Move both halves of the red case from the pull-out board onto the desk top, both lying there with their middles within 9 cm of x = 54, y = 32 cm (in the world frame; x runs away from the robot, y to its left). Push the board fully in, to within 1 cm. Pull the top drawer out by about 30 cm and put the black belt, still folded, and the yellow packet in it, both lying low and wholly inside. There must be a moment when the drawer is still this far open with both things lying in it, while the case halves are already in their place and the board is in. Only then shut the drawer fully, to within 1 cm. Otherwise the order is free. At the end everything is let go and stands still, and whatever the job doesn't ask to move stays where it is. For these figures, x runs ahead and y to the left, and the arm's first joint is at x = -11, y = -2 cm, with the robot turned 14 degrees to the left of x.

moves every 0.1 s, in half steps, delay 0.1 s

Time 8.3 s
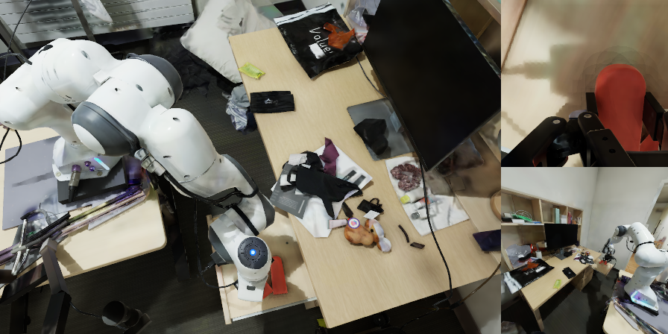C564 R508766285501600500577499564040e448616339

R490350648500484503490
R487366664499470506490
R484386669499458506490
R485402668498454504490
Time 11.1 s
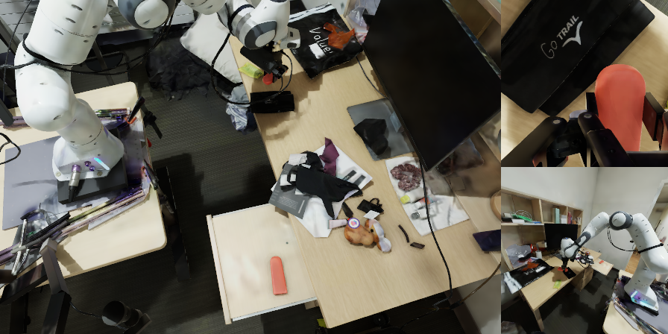C564 R522740466499600503425497566040e445607404

R549562599492496499490
R544566562492500499490
R538558526490502497490
R534546504490504497490
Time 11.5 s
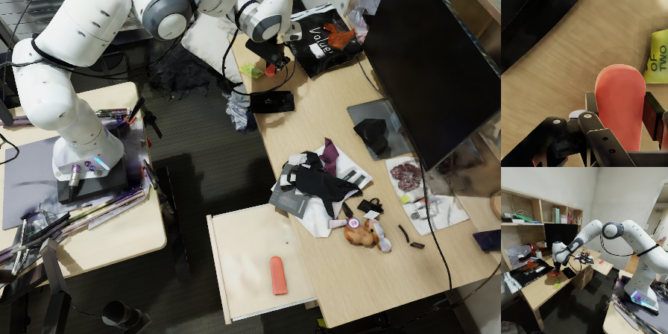C564 R525749480498600504423496564040e448620411

R529532495489504496490
R525520496489504496490
R520508497491502495490
R519498498491502495490
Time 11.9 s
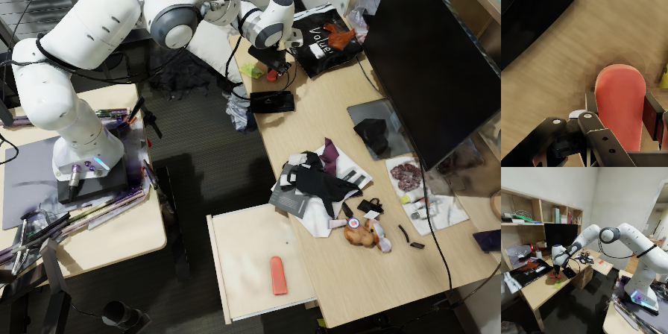C564 R526755480498600504423496564040e450627413

R517494496491502495490
R516494495489502496490
R515494496489502496490
R513494494490502497490
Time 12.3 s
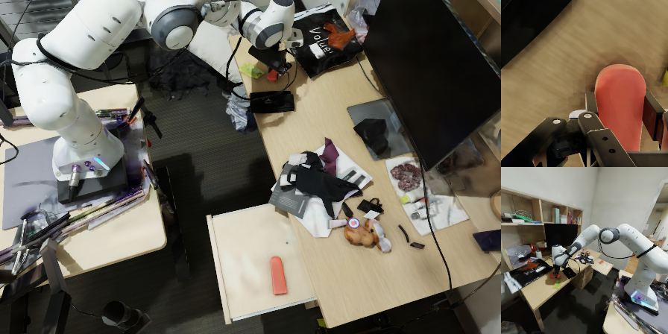C564 R527756480499600503423497564040e450628413

R510496497492504496490
R508496497494504499490
R503498498
hold
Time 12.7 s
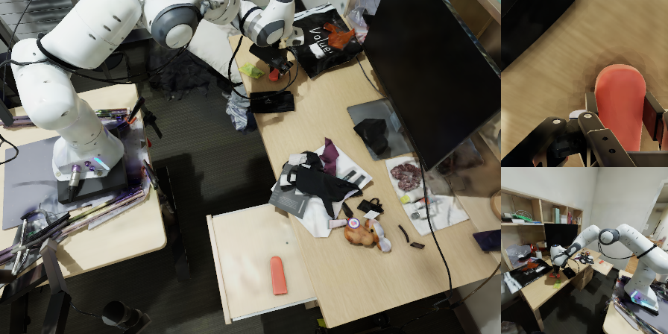C564 R529755480500600500424500565040e449628414

hold
hold
hold
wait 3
R499498498500498500524
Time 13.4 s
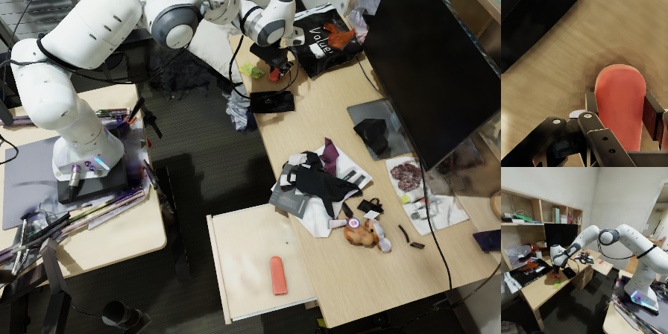C564 R529755480500600499424500565040e449629415

R499498498500498500524
R499498498500500500524
R499498498500500500516
R499498498500500500507
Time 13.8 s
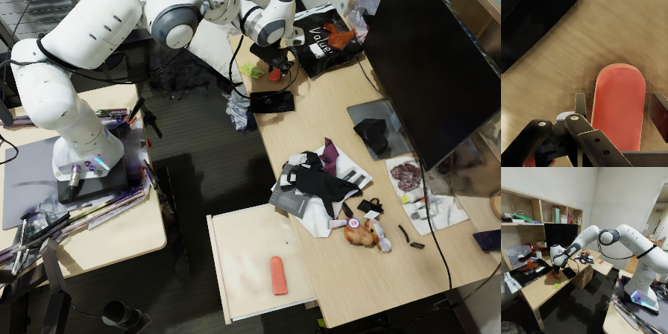C564 R529755480500600499424500565059e449629415

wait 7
R498476494
R497452490
R495430445500498500500
R490418401
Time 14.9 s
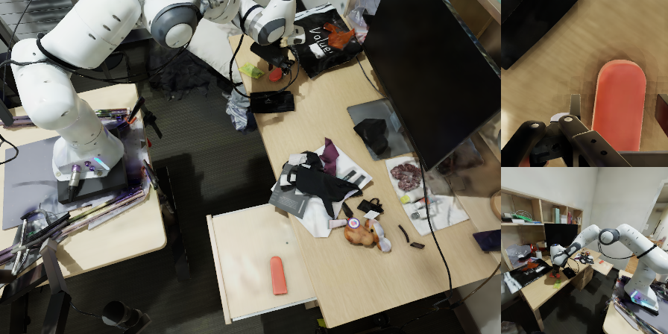C564 R530753479500600500424501565063e449626413

R484422354503488500500
R480430327507480499500
R472444315510474500500
R467454314512472498500
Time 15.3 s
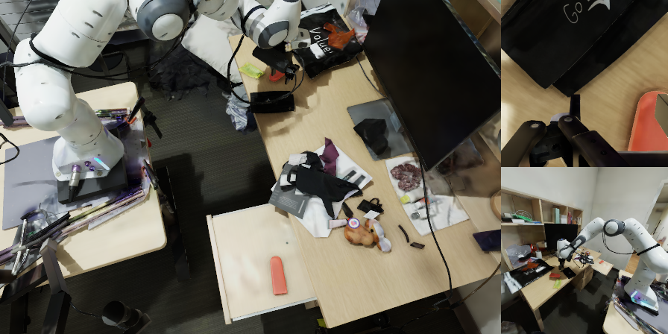C564 R531743460500600500422501563063e449613404

R465462318513470497500
R467466324512470496500
R471470326513470494500
R477472329513472494500
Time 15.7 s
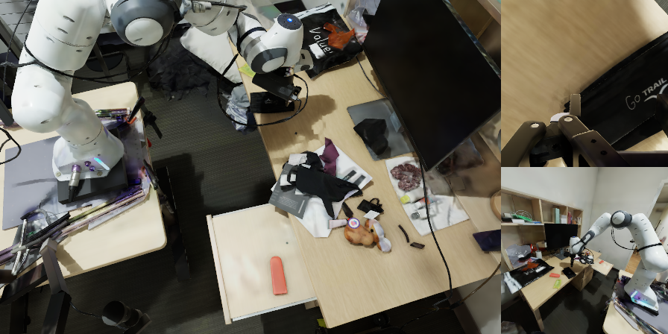C564 R530739430500600503415498553063e447601387

R481474331513472494500
R485478333513474494500
R487482336515474493500
R491484338515474493500
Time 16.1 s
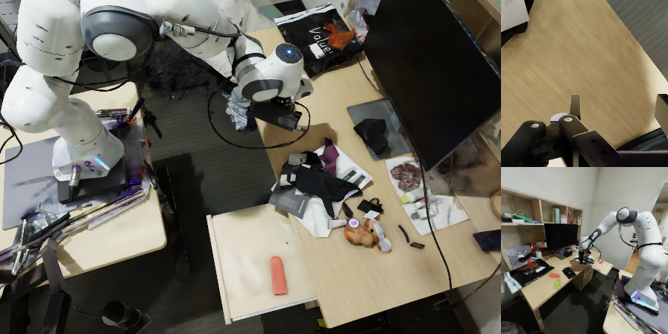C564 R527737402500600507409497541063e444595372

R494488339517474492514
R498492338517474492514
R501496338517474492511
R503500337515474493500
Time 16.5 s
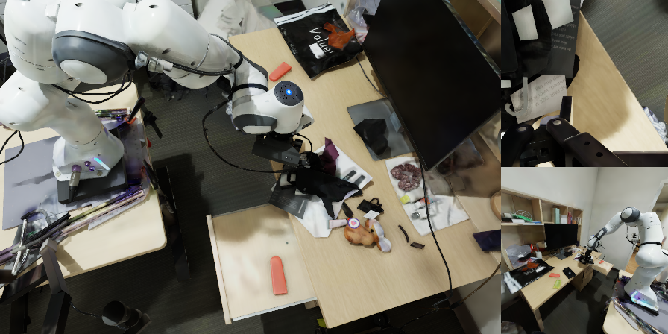C564 R525737374500599512404496529076e440593357

R504506341515474493500
R509512342516474495500
R516520344516474495500
R522526342518474493500
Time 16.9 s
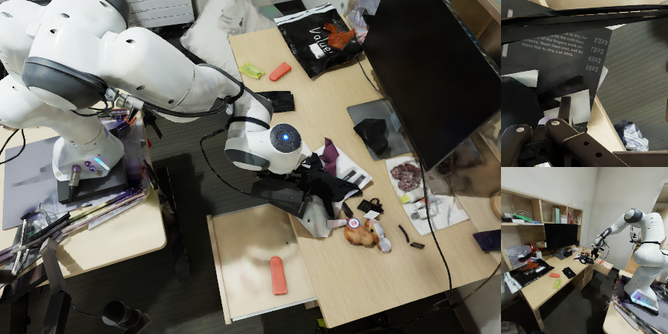C564 R522737343499599515401497515077e436595342

R526534341518474493500
R530538338518476493500
R531548337518476493500
R531556334518474493500
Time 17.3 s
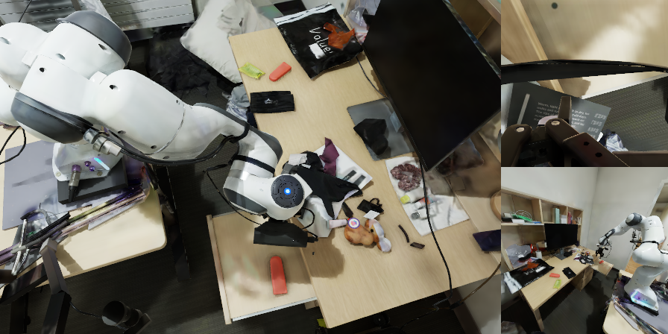C564 R521740321498598519400497504077e434601331

R531572334515478493500
R531586334511484494500
R531604355508490494500
R532620377506492495500
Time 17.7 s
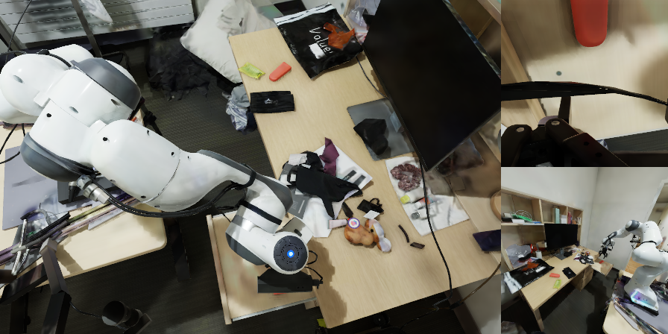C564 R521749293497597524400498495077e435617320

R532612418505494496500
R531600449503496495500
R530568473502496496500
R526540484502494496500
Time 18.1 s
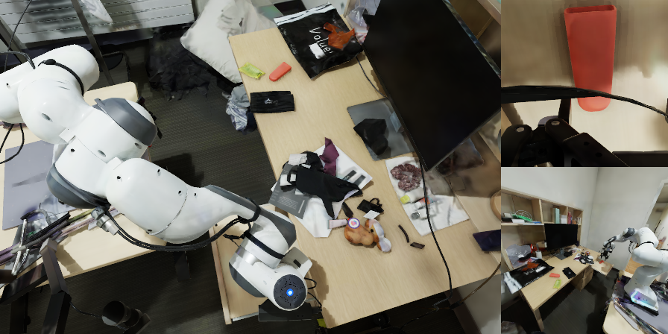C564 R522762284497597526400498495077e437630315

R523518490500494497500
R518508491500494497500
R514506492
R511508494
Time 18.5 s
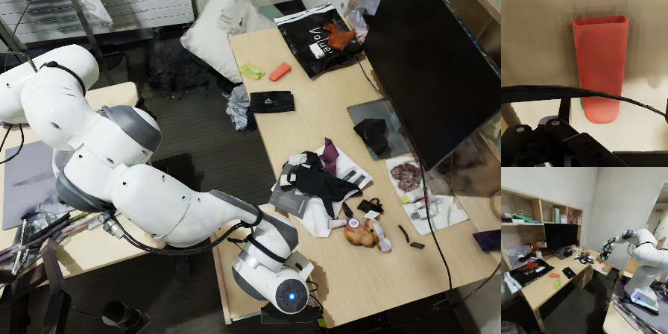C564 R524764283498597526400499495077e438635315

R508510497
R506510498
R503506500
R503502500
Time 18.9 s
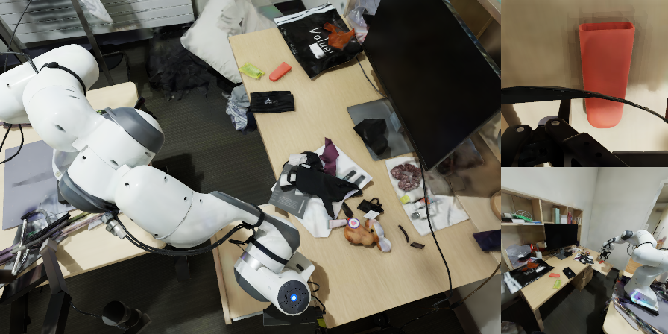C564 R525765283498597526400500492077e439637315

hold
R501496502
R501496504
R501496504
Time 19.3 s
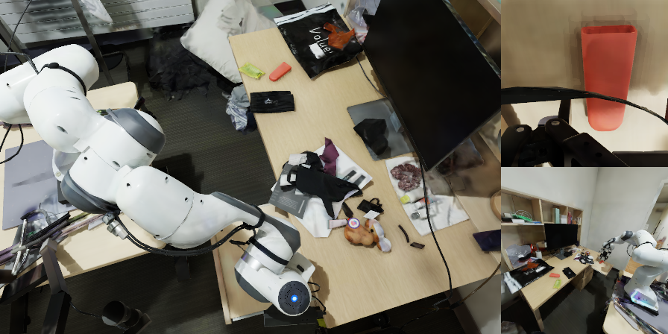C564 R525766282498597526400500492077e439638316

R498498504
R498498504
hold
hold
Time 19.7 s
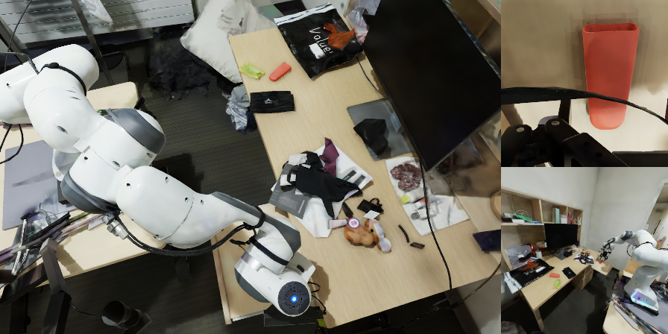C564 R525766283498596526400500493077e439638316

hold
R503512500
R507526499
R508536504
R509544505
R508544504
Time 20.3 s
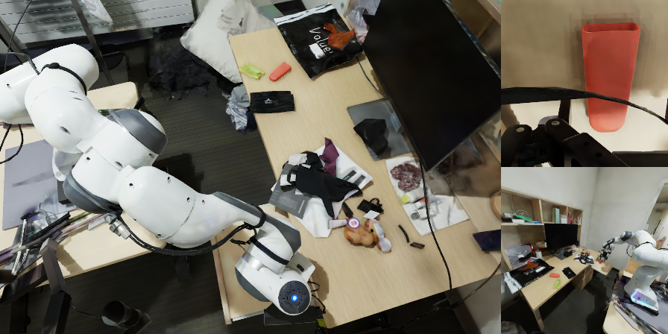C564 R525768283497596526400499492077e440639316

R510540503
R510530497
R512520493
R514512492496502495460
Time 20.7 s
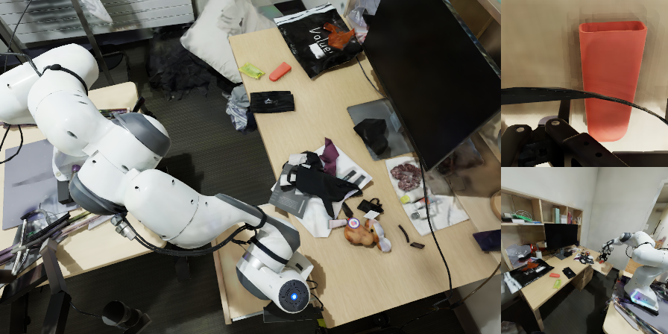C564 R525772285496596527400498492077e441642316

R513508490496502495460
R514508492496502495460
R514508492498502497460
R512508493498502497460
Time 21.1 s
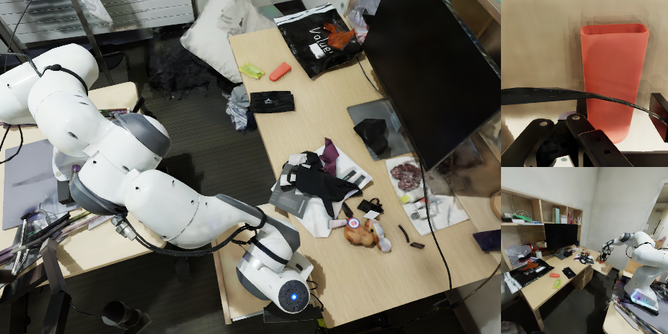C564 R525773285497596527400499492049e441643316

R506510495499502498460
R502512499499502498463
R496514501500500500474
R495514504500500500484
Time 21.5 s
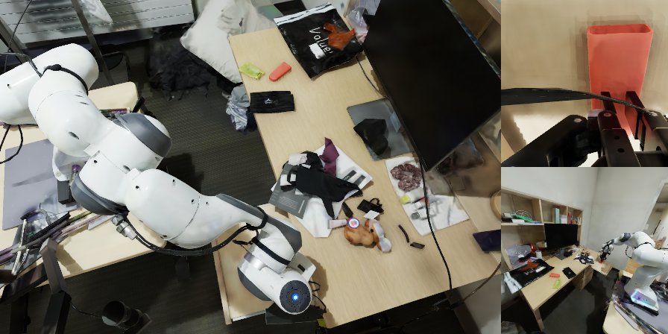C564 R527772284498597526400500492011e441643317

R495514504500500500494
R495512504
R495512504
R495512504
R495512504
R495512504
R495512504
R495512504
R495512504
R495512504
R495512504
R495512504
R495512504
R495512504
R495512504
R495512504
R495512504
R495512504
R495512504
R495512504
R495512504
R497500502500500500514
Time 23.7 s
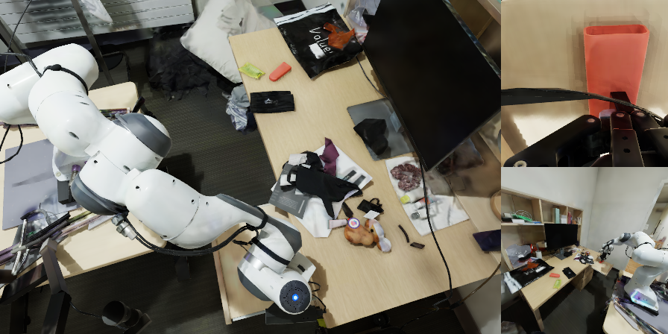C564 R527772283498597526400500493000e441643317

R500488500500500500509
R498490501500500500540
R497490502501500502540
R496490501501500502540
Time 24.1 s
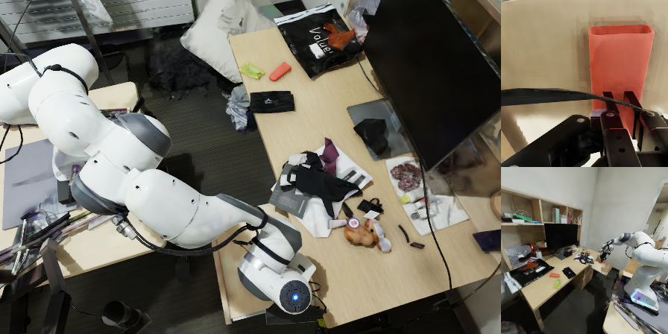C564 R527771283498597526400500493017e441643317

R496490501501500502540
R496490501501500502540
R497488500501500502530
R498486501500500500521
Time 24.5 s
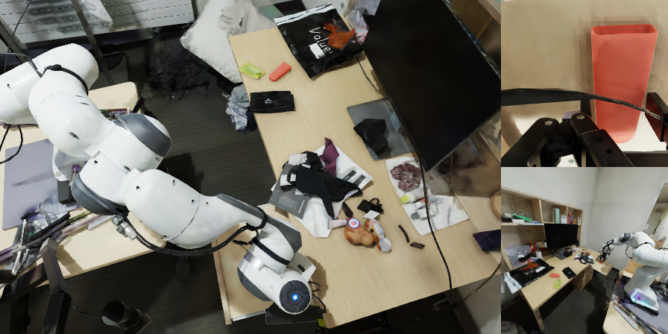C564 R527772284498597526400500493053e441643317

R498486501500500500512
R498486501
R498488501
R497490502
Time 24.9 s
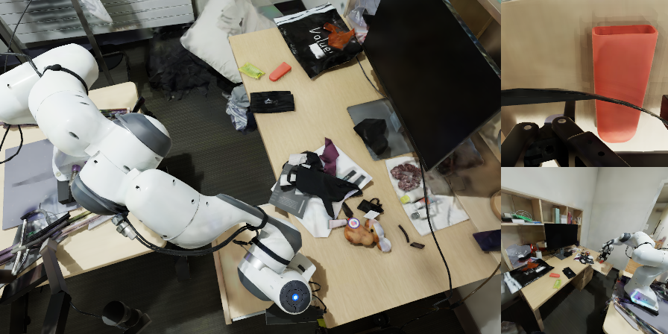C564 R527771283499597525400501493070e441643317

R495494504
R494496505
R494498505
R495500504
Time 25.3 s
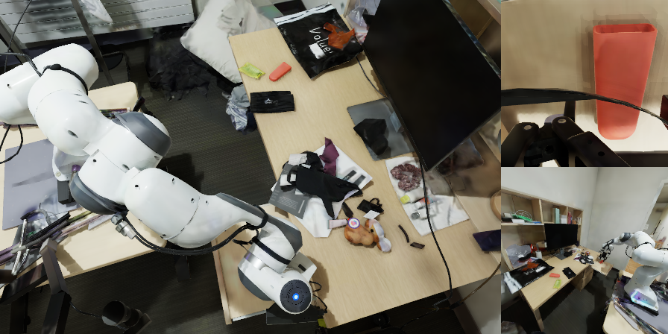C564 R527770283498597525400500492070e441642317

hold
hold
hold
hold
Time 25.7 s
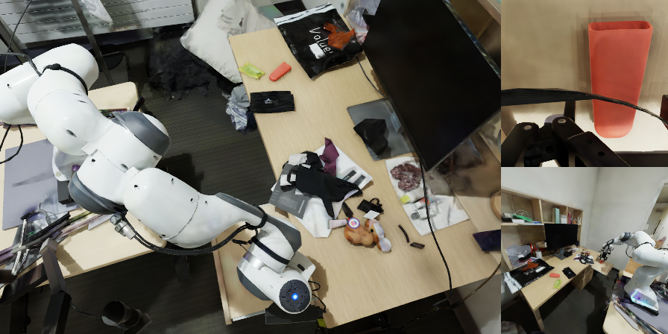C564 R526770284498597526400500492070e441642316

hold
R501512502
R500524503
R501532504
R502542503
R506538501
R508532497
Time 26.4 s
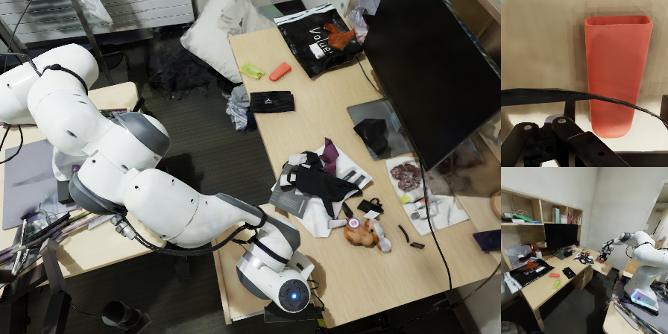C564 R525772285497596527400499492070e441642316

R512524493
R514518492
R515516490498500497460
R515516490498500497460
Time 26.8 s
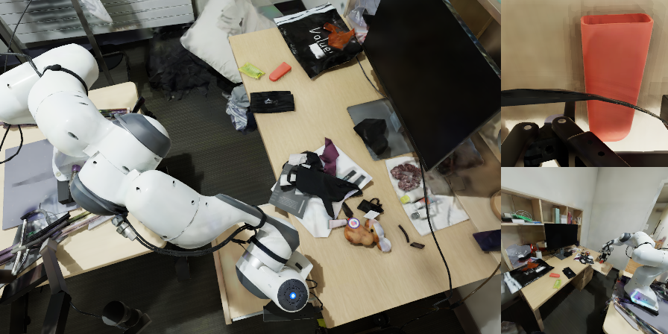C564 R525774286497596527400499492066e441643316

R514516492498500497460
R511514494497500500460
R508510497497500500460
R503504498498500501460
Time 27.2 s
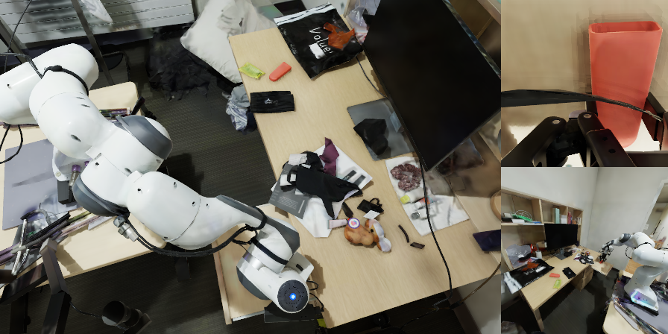C564 R526775285498596527400500493040e441645316

R502504499498500501460
R499504498498500501460
R497504500
R497504500
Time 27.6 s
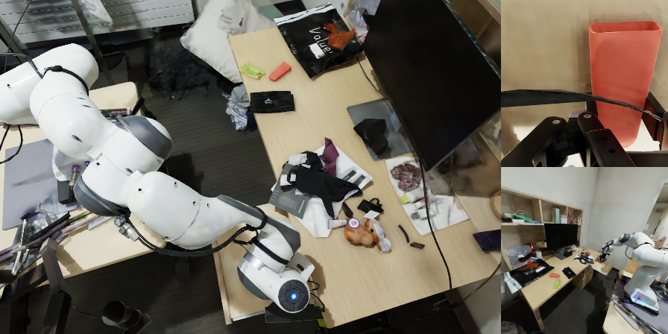C564 R527775285499597526400501493040e441645317

R497504500
R497504500
R497504500
R497504500
R497504500
R497504500
R497504500
R496504498
R496504498
R496504498
R496504498
R496504498
R497504500
R497504500
R496504498
R496480495
R495456491
R487410510
R480366529
R475336571
R471322608503504500490
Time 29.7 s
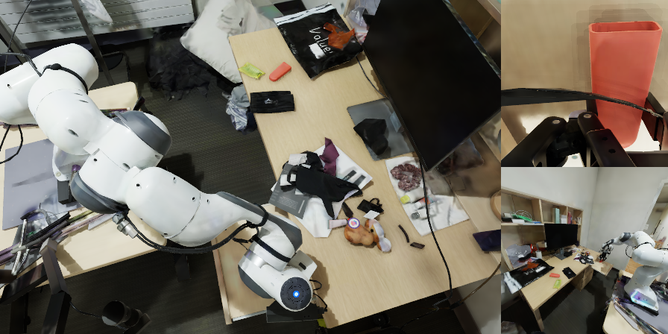C564 R528766286499597525400501493040e441636318

R470336642504524502490
R466356660504546502490
R465382671502560503490
R465400674502568503490
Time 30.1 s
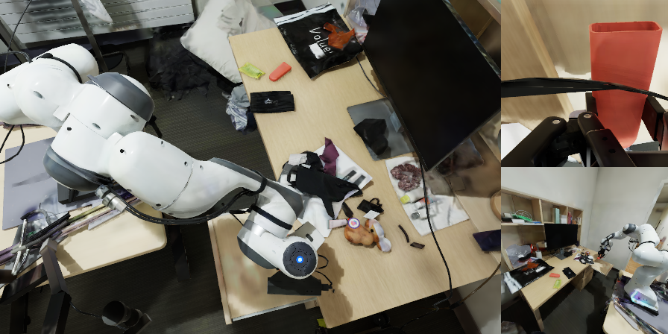C564 R531749302503597526400501507040e439618322

R470414675500570503490
R475420674500572503490
R479428673500572503490
R484434669500574503490
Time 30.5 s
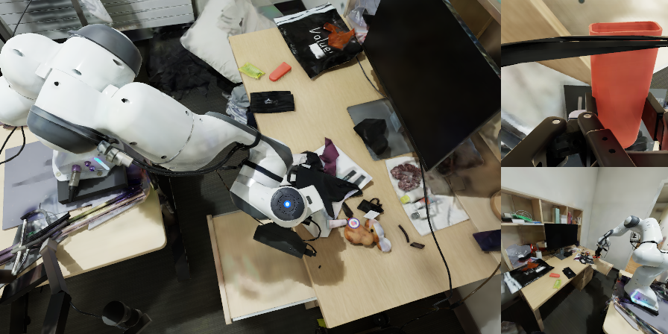C564 R533741327511596524409500541040e438604333

R487440664498574501490
R489446660497574502490
R494452656497574502490
R497456653497574502490
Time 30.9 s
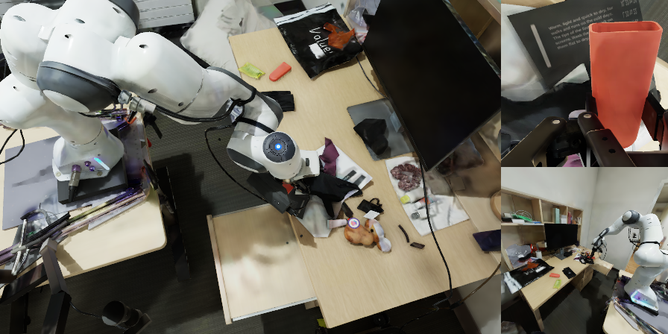C564 R536736354519596519430499571040e440596349

R501460652497574500490
R504464650499574498490
R507470650499574498490
R510474651502576499490
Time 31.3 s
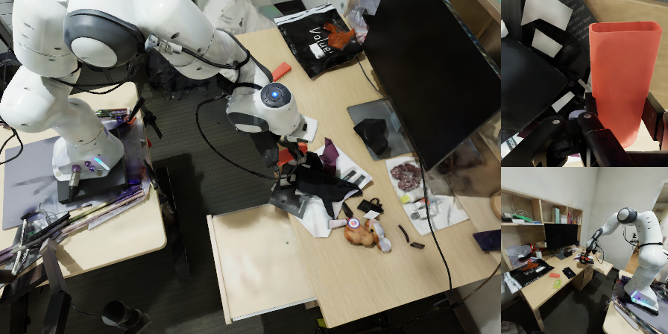C564 R539735379523597510460500592040e442593370

R514478650502576499490
R524482649502576499490
R530494650503576500490
R533506650501576502490
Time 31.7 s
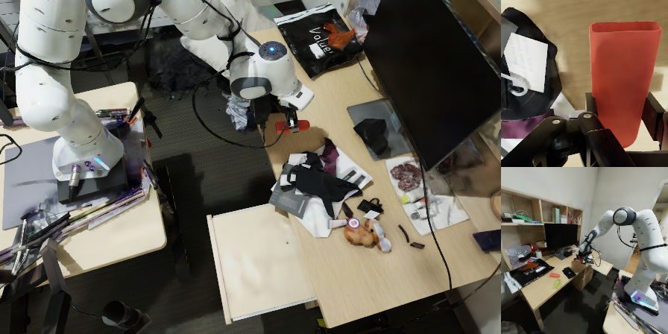C564 R542732404527596500497501600040e440595394

R536516648502576503490
R539522648501576502490
R540528647502576503490
R543532647501576504490
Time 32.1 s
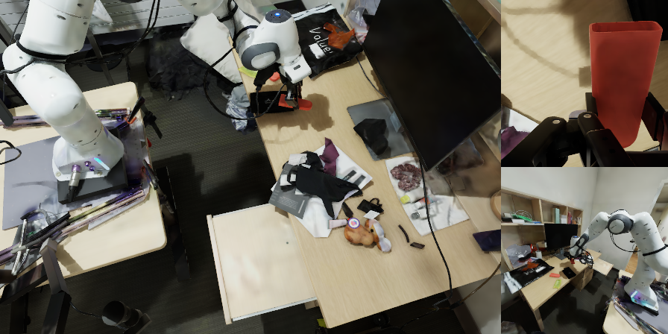C564 R546734431525596490538500592040e437606416

R543540650501564504490
R545546653500552503490
R544556649500534503490
R544564642501520504490
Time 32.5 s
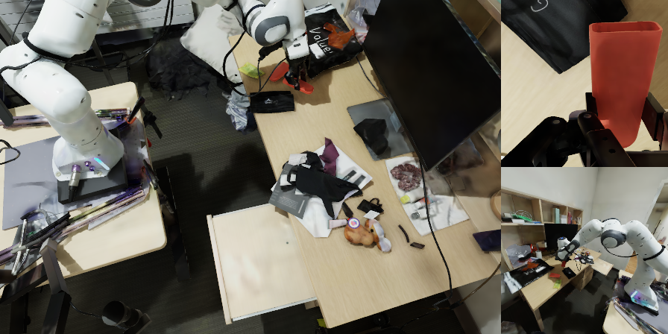C564 R550737452522596484560499580040e437620426

R535570602501510504490
R528574567502506506490
R521566529502506506490
R516554508505506506490
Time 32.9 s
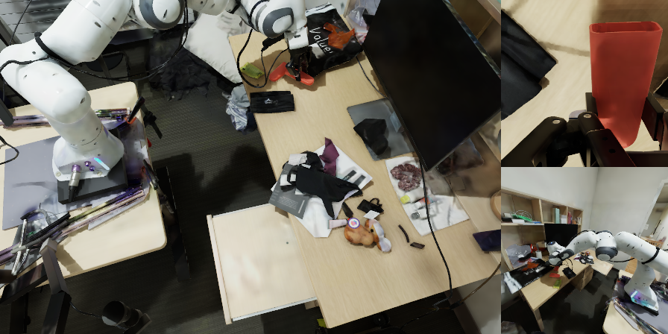C564 R554747469523596481563500578040e440640429

R512538498506506508490
R506526498506506508490
R502512499507506509490
R499502498507506509490
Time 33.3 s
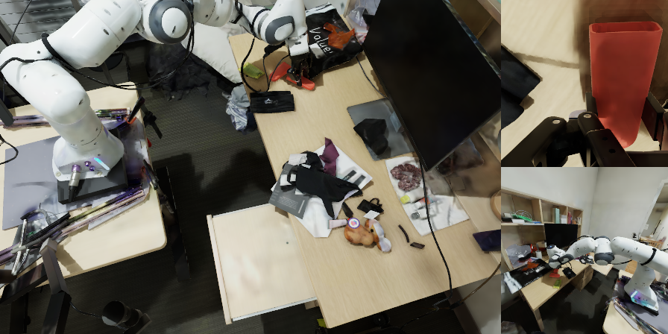C564 R556755470524595481563500578040e442649428

R495498497506506511490
R493496495506506511490
R493496495506506511490
R492496493506506511490
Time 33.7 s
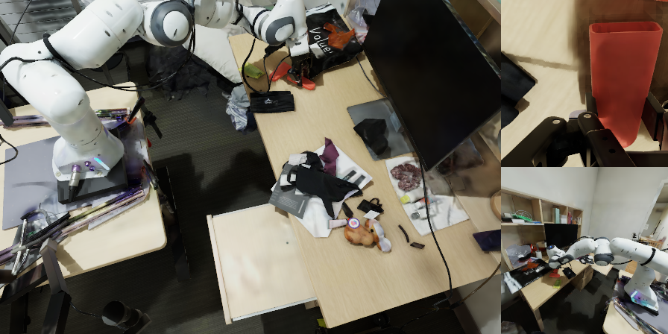C564 R556755470524595481563500578040e443651427

R495496494505506509490
R496496495504504505490
R497496500
R496498501
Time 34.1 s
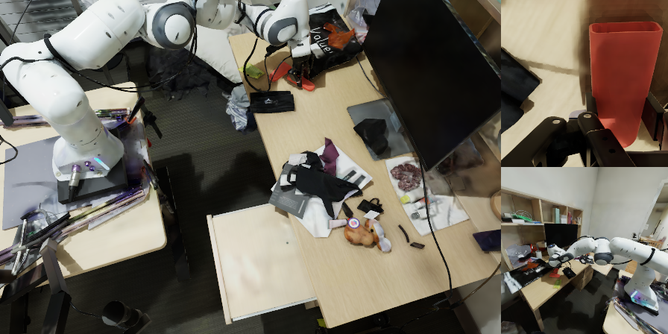C564 R556755469520597483566500575040e444651426

R494496502
R496496501
R497496500
R497496500
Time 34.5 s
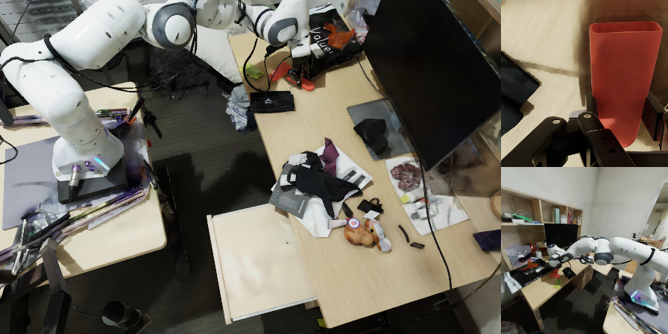C564 R556755470520597483566500575040e444651426

R498496497
R498498497
R498498497
R496500495
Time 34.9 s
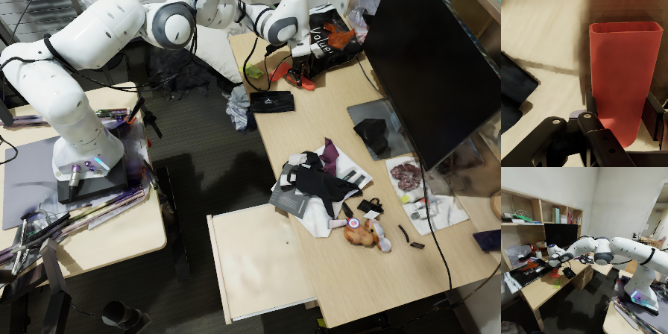C564 R556755470520597483566500575040e444651426

R498500497
hold
hold
hold
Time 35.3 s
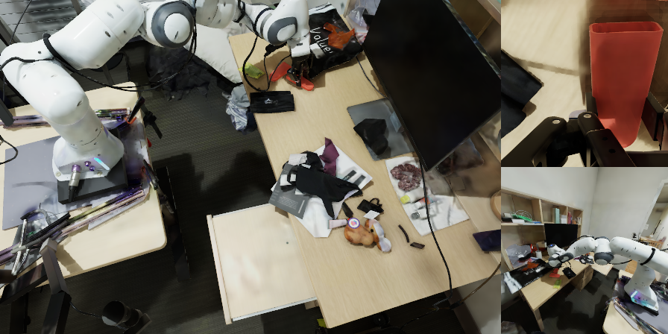C564 R555755470519597483566500575040e444650426

hold
hold
hold
R504500499500500500523
R503500500500500500523
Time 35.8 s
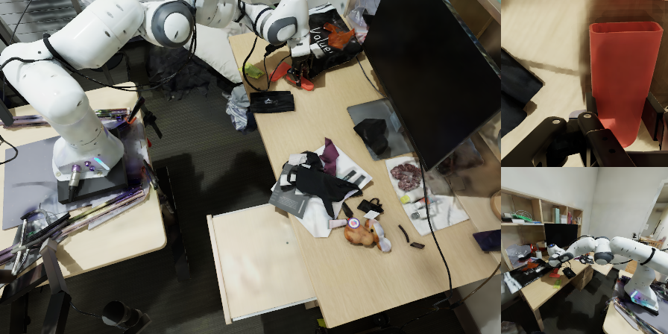C564 R555755469519597483565500576040e444650426

R503500500500500500523
R503500500500500500516
R503500500500500500507
hold
